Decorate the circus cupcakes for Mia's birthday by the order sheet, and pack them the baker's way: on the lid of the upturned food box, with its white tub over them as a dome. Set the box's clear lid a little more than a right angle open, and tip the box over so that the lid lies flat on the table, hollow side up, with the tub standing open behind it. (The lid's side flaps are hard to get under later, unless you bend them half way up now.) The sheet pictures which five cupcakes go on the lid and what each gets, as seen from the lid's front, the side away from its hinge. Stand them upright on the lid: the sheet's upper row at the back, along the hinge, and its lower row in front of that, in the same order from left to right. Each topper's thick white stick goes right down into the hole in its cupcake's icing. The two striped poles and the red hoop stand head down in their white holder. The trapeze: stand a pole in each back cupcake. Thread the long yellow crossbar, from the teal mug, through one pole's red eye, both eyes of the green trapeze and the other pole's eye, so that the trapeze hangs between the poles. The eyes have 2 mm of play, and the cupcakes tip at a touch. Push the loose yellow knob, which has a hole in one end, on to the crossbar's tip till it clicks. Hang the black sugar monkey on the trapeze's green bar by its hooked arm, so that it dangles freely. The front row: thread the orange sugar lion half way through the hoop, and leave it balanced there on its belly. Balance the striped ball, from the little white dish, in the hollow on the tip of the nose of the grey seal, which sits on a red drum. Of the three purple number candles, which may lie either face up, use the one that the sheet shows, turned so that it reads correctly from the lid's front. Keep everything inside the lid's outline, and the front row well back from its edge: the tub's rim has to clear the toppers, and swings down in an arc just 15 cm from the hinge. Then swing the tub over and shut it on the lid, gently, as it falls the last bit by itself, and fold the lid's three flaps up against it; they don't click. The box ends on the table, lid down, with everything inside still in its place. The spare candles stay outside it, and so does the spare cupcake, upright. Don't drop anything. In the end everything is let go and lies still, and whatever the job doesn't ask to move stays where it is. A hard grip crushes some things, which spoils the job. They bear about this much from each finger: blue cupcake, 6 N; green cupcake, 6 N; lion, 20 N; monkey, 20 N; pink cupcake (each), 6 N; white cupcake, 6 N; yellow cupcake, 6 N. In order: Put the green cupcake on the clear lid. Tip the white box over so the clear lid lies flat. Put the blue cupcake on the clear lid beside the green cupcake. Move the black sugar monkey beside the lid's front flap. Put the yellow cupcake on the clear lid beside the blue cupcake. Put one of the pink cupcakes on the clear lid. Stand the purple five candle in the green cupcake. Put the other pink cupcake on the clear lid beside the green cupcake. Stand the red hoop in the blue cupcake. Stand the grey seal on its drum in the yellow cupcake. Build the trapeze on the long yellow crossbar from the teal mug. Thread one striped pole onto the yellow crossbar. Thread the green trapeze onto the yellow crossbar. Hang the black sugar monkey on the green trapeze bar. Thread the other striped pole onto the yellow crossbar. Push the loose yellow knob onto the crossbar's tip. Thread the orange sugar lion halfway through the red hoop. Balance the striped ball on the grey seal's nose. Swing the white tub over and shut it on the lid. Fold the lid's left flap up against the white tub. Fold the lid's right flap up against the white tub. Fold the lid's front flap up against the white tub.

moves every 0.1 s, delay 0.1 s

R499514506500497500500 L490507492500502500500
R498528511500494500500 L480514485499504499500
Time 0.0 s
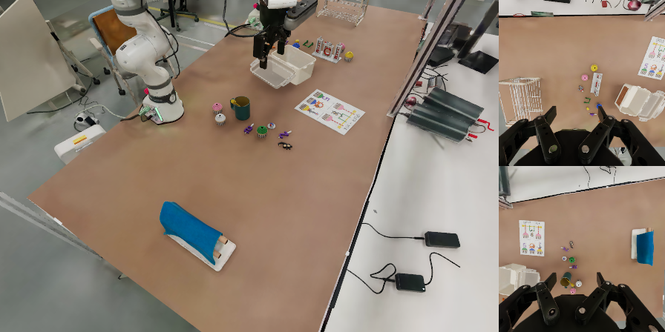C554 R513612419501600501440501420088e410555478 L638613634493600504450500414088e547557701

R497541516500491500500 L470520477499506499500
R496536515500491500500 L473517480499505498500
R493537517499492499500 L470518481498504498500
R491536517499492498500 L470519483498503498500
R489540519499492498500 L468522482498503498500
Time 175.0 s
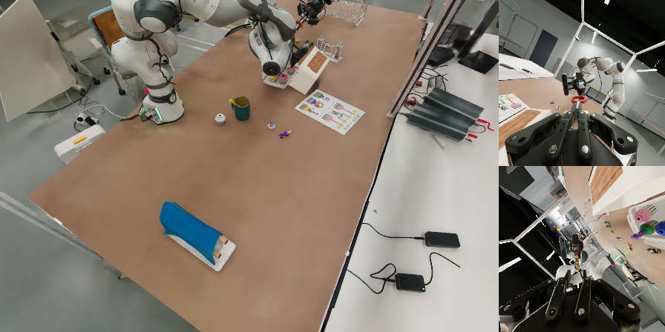C554 R545641543534501594446582518030e430572451 L557644562453500412424450541008e543558692

R502510493497516492500 L499499502
R499513494496511496500 L499499502
R499514494495506500500 L499499502
R500513494495505501500 L499499502
R500512494495504502500 L499499502
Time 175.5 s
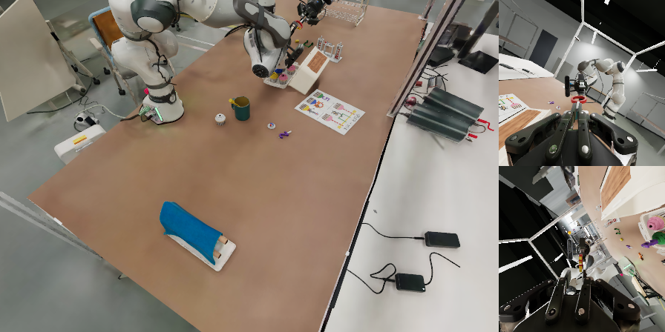C554 R546641543544496589457586526030e428572450 L557644562453500412424450541008e543558692

R500512494495504502500 L499499502
R499510495496503502500 L499499502
R498507497497502502500
R498504499
R499502500
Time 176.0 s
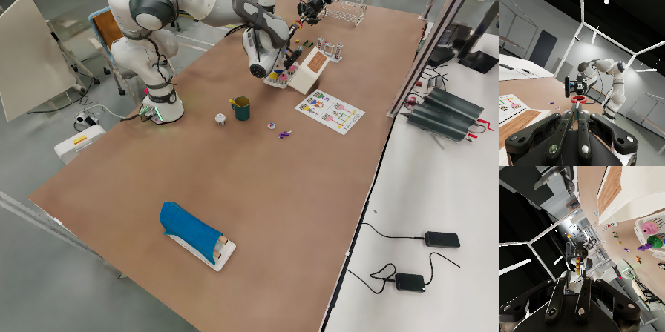C554 R546643542548499588456586525030e427570452 L557644562453500412424450541008e543558693

hold
hold
hold
hold
hold
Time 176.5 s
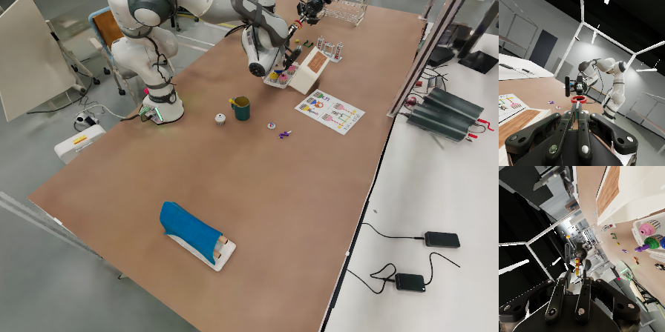C554 R546644542548501588456587523030e427569453 L557644563453500412424450541008e543557693

hold
R505498506499499501500
R508496512498499501500
R508496512
R510496515
R511497514
R512497513
R510498510
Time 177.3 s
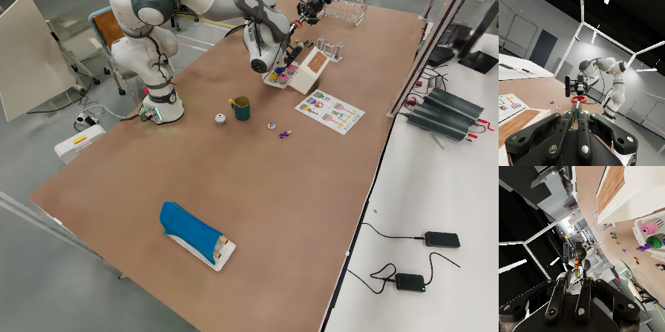C554 R547643546547503588456587521030e428569455 L557644563453500412424450541008e543557693

R511499508
R511500507
R512500508
R512500509
R511500508
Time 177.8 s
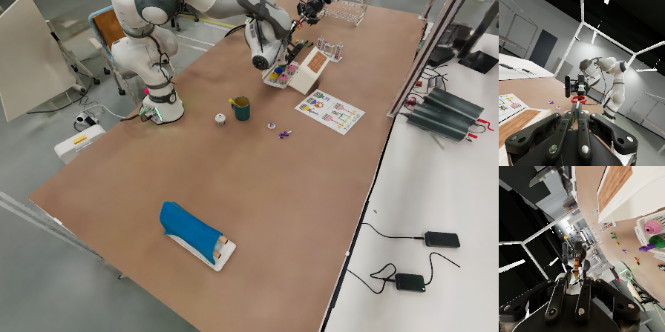C554 R548643549547504588455587520030e429569456 L557644563453500412424450541008e543557693

R510500505
R509501502
R509501500
R508501500
R507501501
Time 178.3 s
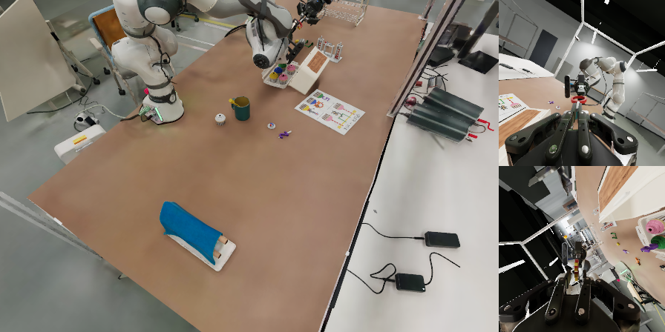C554 R549643550547504588455587520030e431570457 L557644563453500412424449541008e543557693

R505500501
R502500501
hold
hold
hold
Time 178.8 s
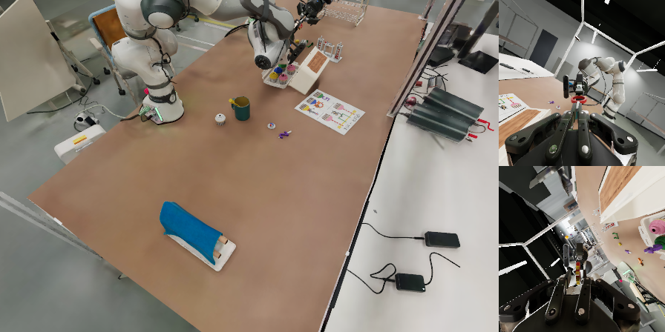C554 R551643550548502588455586522030e432572455 L557644563453500412424449540008e543557693

hold
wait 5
R498500500498499499470
R498500500498499499470
R499500500499499500472
R499500499499500500483
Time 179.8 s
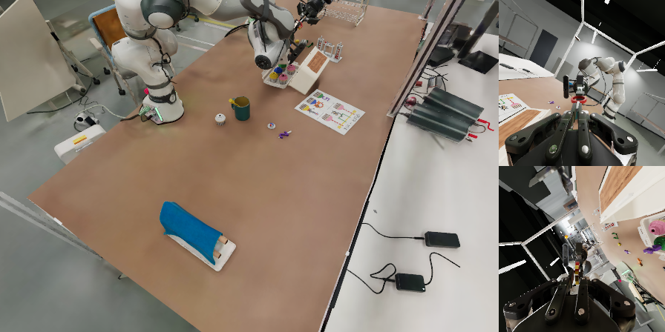C554 R551643551547503588455587521013e432572455 L557644562453500412424450540008e543557693

R500500499500500500491
R500500499500500500491
R500500499500500500491
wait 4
L500500500500500500518
L500500500500500500518
L500500500500500500517
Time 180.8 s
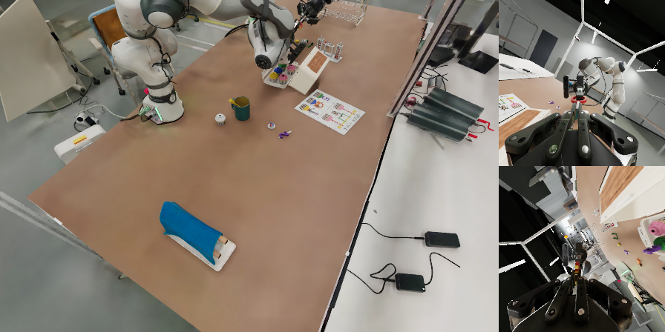C554 R551643550547503588456587521008e432571455 L557644562453500412424450540013e543557693

L500500500500500500507
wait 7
L505500510
L510500519
L514500529
L515499537
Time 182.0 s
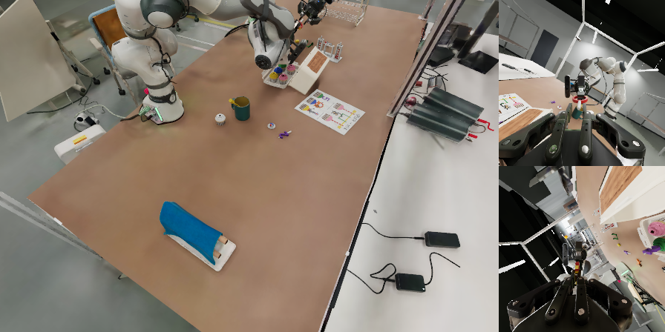C554 R551643550547503588456587521008e432571456 L559645564454501411423450539026e543557694

R498500502493499497491 L515497543500502500500
R497501503486498494491 L514497547500502499500
R497502503479498491491 L505506545503503492500
R498503504474498489491 L495515543506503486500
R498505505474497489491 L483523538508504482500
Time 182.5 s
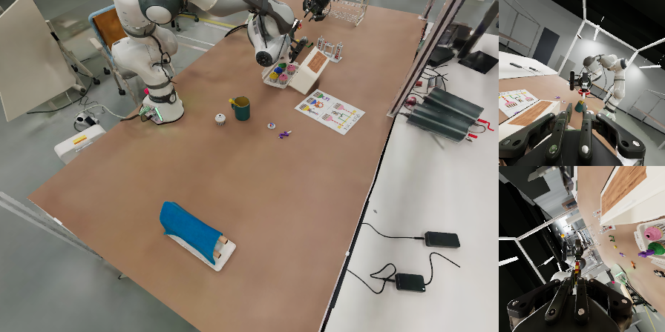C554 R550643550545509589460591511008e431569459 L567647577453506412421451538026e541556698

R498506505474497489491 L477531536509504479500
R499506504478498490491 L477529530507504481500
R499507503480497491491 L473532528507504482500
R499508503482497491491 L472535527506505482500
R499509503482496491491 L470538527507506482500
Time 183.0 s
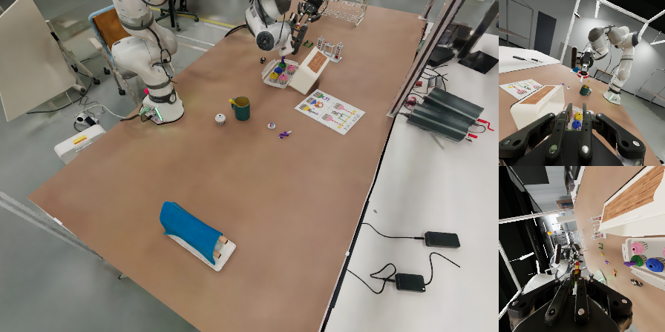C554 R548645552542528586470594484008e426563469 L562657587453525415414463536026e535553704

R500510503482496491491 L470540527507507482500
R500510503482496491491 L470541527507507482500
R501510502483496491491 L470541526507507482500
R502507501487497492491 L475531521505506486500
R502508500487496492491 L476530520505507487500
